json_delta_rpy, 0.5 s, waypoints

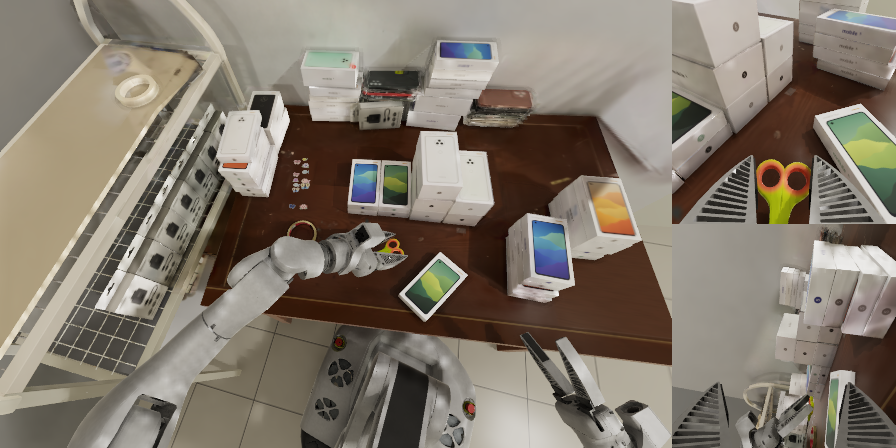R 313 -163 130, 68 73 10, 16 -2 -99, 119. L 409 172 72, 58 -51 -63, -66 -75 -1, 55. Base. Camera 126 163 756, 37 24 -90, 42 -90 -7

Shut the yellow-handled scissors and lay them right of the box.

{"right": {"position": {"x": 0.0, "y": -0.1, "z": 0.0}, "grip": 1.00}, "left": {"position": {"x": 0.9, "y": -6.1, "z": 0.8}, "rotation": {"roll": -0.2, "pitch": 0.2, "yaw": 0.6}, "grip": 0.42}, "base": {"forward": -0.2, "left": 0.1, "turn_left": 0.0}}
